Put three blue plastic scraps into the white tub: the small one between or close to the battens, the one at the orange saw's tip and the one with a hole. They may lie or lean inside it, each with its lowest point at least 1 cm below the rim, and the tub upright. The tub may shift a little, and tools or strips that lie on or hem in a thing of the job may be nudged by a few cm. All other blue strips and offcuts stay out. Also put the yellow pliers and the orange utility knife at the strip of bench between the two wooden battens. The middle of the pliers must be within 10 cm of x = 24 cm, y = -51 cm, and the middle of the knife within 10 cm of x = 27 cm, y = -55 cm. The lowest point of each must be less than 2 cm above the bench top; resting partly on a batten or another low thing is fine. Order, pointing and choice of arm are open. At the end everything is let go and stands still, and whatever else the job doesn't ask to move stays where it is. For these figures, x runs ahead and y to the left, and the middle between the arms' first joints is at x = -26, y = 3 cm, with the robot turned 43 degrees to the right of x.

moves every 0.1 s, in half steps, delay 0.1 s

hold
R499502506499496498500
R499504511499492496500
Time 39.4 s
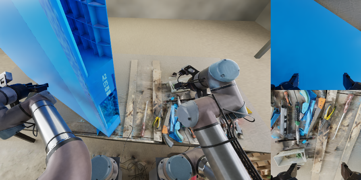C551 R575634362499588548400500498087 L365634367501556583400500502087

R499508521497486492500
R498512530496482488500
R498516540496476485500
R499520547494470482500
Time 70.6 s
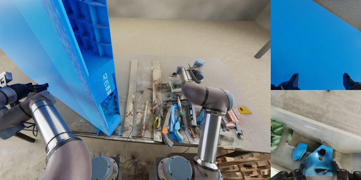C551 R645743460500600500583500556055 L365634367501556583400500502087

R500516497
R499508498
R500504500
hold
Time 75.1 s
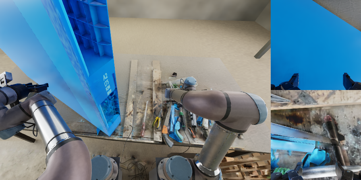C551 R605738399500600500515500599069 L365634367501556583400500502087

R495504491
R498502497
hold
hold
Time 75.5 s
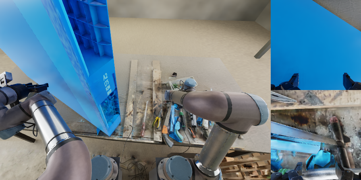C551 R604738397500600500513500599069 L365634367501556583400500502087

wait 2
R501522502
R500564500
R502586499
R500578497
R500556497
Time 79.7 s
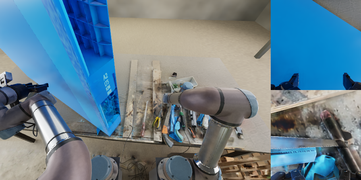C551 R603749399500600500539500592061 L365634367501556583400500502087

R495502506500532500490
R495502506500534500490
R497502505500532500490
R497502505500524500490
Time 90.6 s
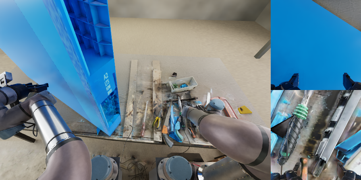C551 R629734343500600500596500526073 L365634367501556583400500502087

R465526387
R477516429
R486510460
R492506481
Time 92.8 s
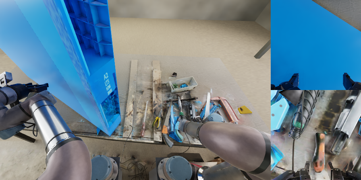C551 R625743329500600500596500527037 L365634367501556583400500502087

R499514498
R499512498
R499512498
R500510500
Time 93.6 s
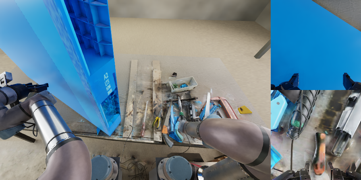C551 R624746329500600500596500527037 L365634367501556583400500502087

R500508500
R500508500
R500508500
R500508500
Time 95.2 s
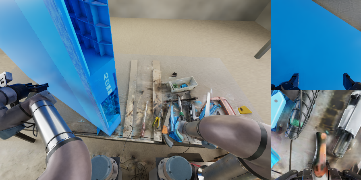C551 R624748329500600500596500527027 L365634367501556583400500502087

R500500500500500500473
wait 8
R500492500
R500484500
R500458500
R501436502
R496410511
R488394520
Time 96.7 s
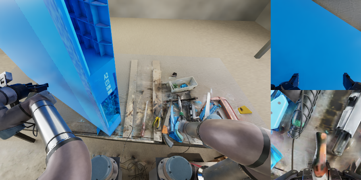C551 R624743329500600500596500527027 L365634367501556583400500502087

R471394541500516500490
R456400557500534500490
R456422554500542500490
R461442548500546500490
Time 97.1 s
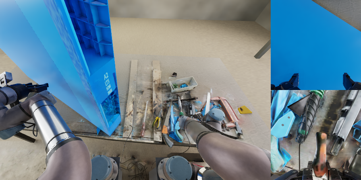C551 R621731334500600500598500519027 L365634367501556583400500502087

R475462532500536500490
R485478519500524500490
R491488512500514500490
R498492507500506500490
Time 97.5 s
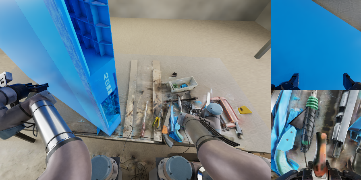C551 R617726337499600500600501505027 L365634367501556583400500502087

R499496506
R500496503
hold
hold
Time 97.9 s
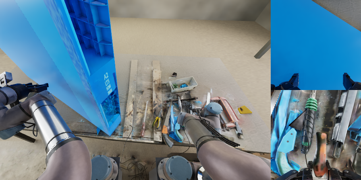C551 R617726338499600500600501504027 L365634367501556583400500502087

hold
R500498510
R497494538
R491486583499502498490
R480478637
R465472692499504498490
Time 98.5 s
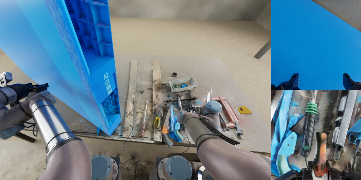C551 R617725344500600500600500504027 L365634367501556583400500502087

R443472745500506500490
R448478703
R423484733
R390490759500506500490
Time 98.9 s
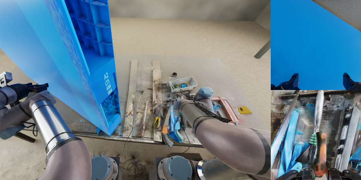C551 R611721370500600500600500502027 L365634367501556583400500502087

R404496712
R369504742500506500490
R397506677
R356514709500506500490
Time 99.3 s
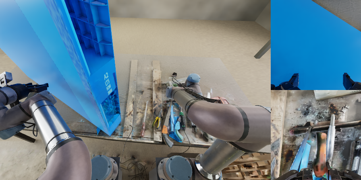C551 R598720398500600500600500499027 L365634367501556583400500502087

R315526731
R341524690
R301538703497506500490
R348532644
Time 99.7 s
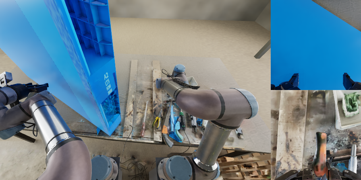C551 R579722423500600500600500497027 L365634367501556583400500502087

R311544655
R281554658500506500490
R318546624
R296554622
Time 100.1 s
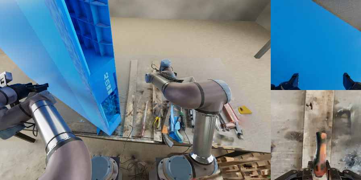C551 R556727442500600500600500495027 L365634367501556583400500502087

R292560607500504500490
R290562595
R308560579499504498490
R351548556
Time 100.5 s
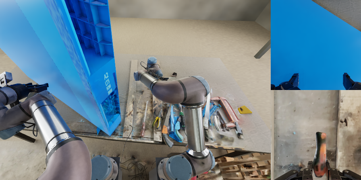C551 R532733454500600500600500494027 L365634367501556583400500502087

R402536533
R444524519
R472516509
R487510503
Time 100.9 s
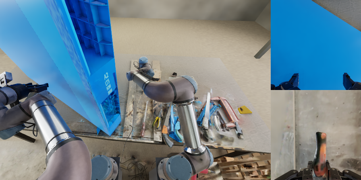C551 R521736459500600500600500493027 L365634367501556583400500502087

R496508501
R497506500
R500506500
R502504499
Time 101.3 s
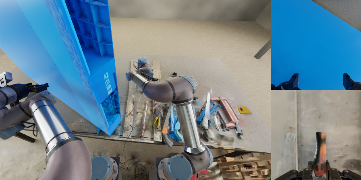C551 R520737459500600500600500493027 L365634367501556583400500502087

hold
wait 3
R500520500
R501558502
R501578502
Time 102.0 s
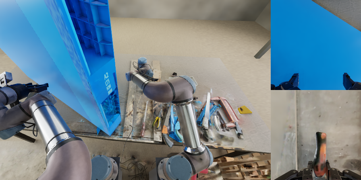C551 R520738459501600500600499493027 L365634367501556583400500502087

R500570500
R500550500
R500530500
R500516500
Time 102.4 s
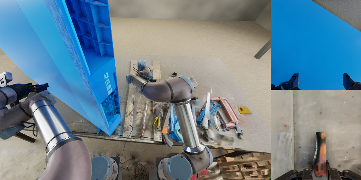C551 R520746459501600500600499493027 L365634367501556583400500502087

R500506500
hold
hold
hold
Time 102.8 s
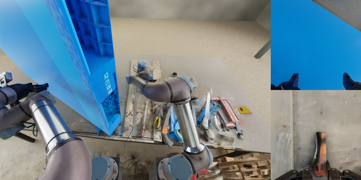C551 R520747459500600500600500493027 L365634367501556583400500502087

hold
R502500496498500501540
R502498496498500501540
R502490496498500501540
R502482496498500501540
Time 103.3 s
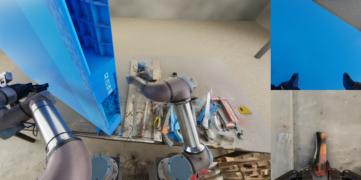C551 R520748459500600500600500493036 L365634367501556583400500502087

R502452496500500500532
R501426494500500500517
R508410478500516500500
R515408461500534500500
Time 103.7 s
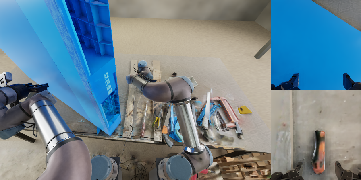C551 R520744458500600499600500492068 L365634367501556583400500502087

R516424455500542500500
R517438456500546500500
R511456469500536500500
R507468479500524500500
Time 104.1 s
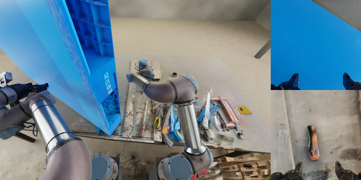C551 R522736453500600499597500476068 L365634367501556583400500502087

R503478490500514500500
R501482494500506500500
R500484497
R499486498
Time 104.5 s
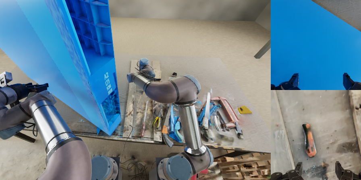C551 R523735452500600499595500470068 L365634367501556583400500502087

R499488498
R497490500
R498494501
hold
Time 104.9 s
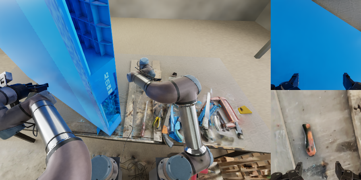C551 R523733452500600499595500470068 L365634367501556583400500502087

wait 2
R502500496
R505498481501502502500
R514494456
R523488426500504500500
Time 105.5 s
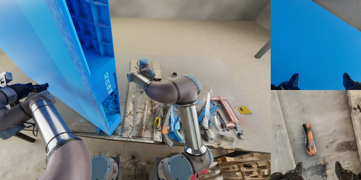C551 R523733451500600499595500470068 L365634367501556583400500502087

R534484395500506500500
R545480363500508500500
R556480334500510500500
R566482309500510500500
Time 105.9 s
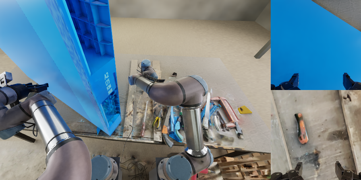C551 R527730438500600500595500468068 L365634367501556583400500502087

R576488286500510500500
R584496267500510500500
R591504256500510500500
R572506309500508500500
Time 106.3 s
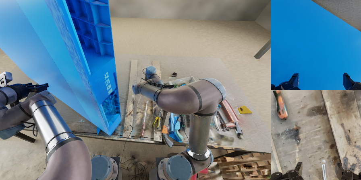C551 R536729412500600500593500464068 L365634367501556583400500502087

R574512308500508500500
R574518308500508500500
R577524300500510500500
R579528302500508500500
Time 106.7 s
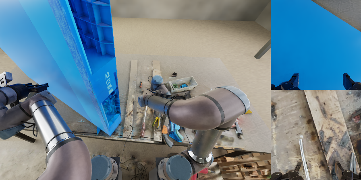C551 R545730389500600500592500461068 L365634367501556583400500502087

R574530318500508500500
R562528345500506500500
R549524383
R532516424
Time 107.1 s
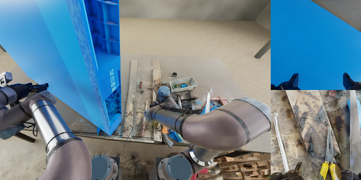C551 R553733369500600500591500458068 L365634367501556583400500502087

R520510454
R512506476
R506504488
R502504493
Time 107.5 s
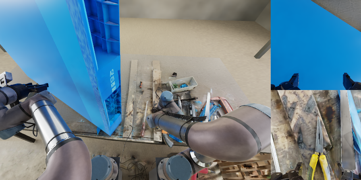C551 R555734363500600500591500458068 L365634367501556583400500502087

R502504496
R500502497
hold
hold
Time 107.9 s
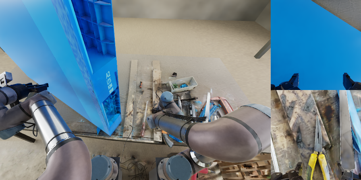C551 R555734363500600500591500457068 L365634367501556583400500502087

hold
hold
hold
hold
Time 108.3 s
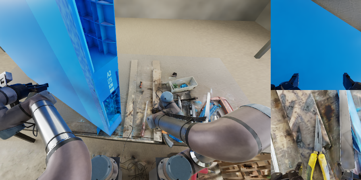C551 R555734363500600500590500457068 L365634367501556583400500502087

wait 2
R500520503
R500556503500502500500
R500574503
R502568499
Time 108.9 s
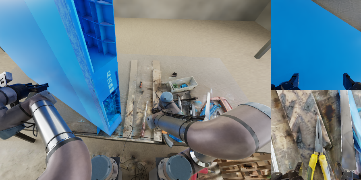C551 R555737363500600500590500457068 L365634367501556583400500502087

R502548499
R502528499
R502516499
R502508499
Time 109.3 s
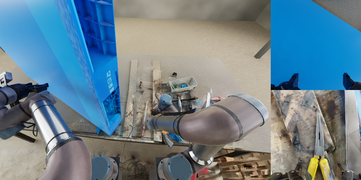C551 R555743363500600500590500457068 L365634367501556583400500502087

R502504499
hold
hold
hold
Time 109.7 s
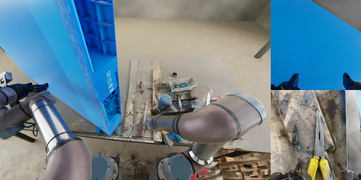C551 R555743363500600500590500457068 L365634367501556583400500502087

hold
R500500500500500500460
R500500500500500500460
R500500500500500500460
hold
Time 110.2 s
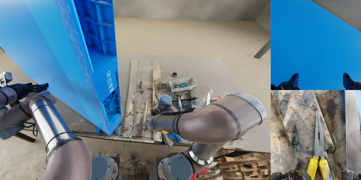C551 R555743363500600500590500457053 L365634367501556583400500502087

R500500500500500500460
R500500500500500500460
R500500500500500500460
R500492500500500500460
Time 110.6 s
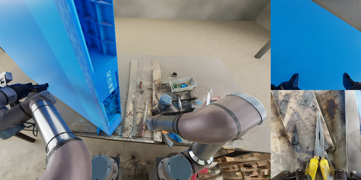C551 R555743363500600500590500457048 L365634367501556583400500502087

R500484500
R498456501
R498428507
R493416526500484500490
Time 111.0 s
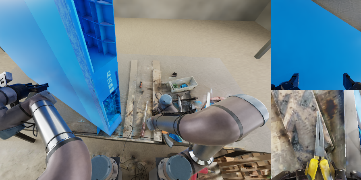C551 R556741363500600500590500457048 L365634367501556583400500502087

R489412547500466500490
R488428550500458500490
R489444547500454500490
R491464535500464500490
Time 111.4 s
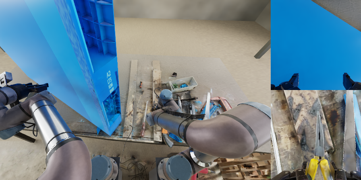C551 R554731368500600499595500468048 L365634367501556583400500502087

R494478522500476500490
R495488514500486500490
R498494507501494502490
R498496504
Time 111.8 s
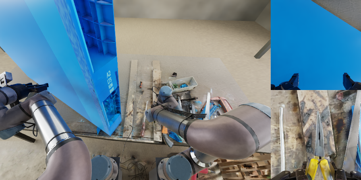C551 R554729370500600499597500478048 L365634367501556583400500502087

hold
R498498504
hold
hold
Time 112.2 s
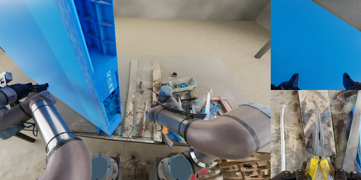C551 R554729370499600500598500478048 L365634367501556583400500502087

hold
R496498508
R489496531499498498490
R479492567499496498490
R467490610499494498490
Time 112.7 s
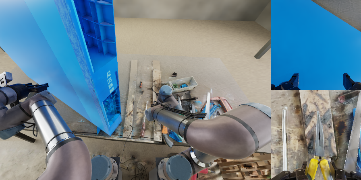C551 R553728373499600500598501478048 L365634367501556583400500502087

R453488654499492498490
R444492691499490498490
R439498720499488498490
R438508739499488498490
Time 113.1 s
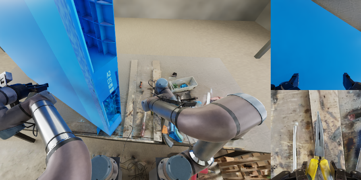C551 R547726392499600500598500482048 L365634367501556583400500502087

R440520748500488500490
R446532745500488500490
R451542733500488500490
R460550712499488498490
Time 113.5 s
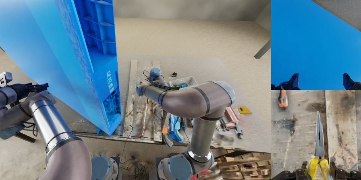C551 R539728422499600500599501487048 L365634367501556583400500502087

R468552683499488498490
R476548648499490498490
R485540608499492498490
R493528569
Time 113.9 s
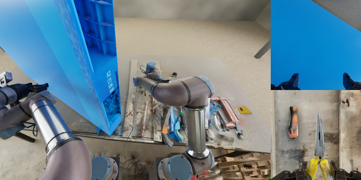C551 R535733443500600500600500492048 L365634367501556583400500502087

R497520538
R499512518
R501508507
R501506502
